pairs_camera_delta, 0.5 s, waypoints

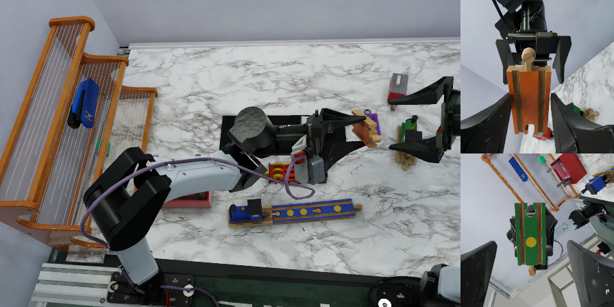R 308 -54 680, -77 -10 63, 18 91 37, 84. L 238 -41 671, 93 -1 -37, 16 92 36, 44. Camera 865, -12 -50 -86

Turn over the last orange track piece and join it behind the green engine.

R: position x=-48 y=+2 z=+16 rotation rx=-0.4 ry=+0.1 rz=+0.1 grip=+1 | L: position x=+0 y=+0 z=+0 grip=-44
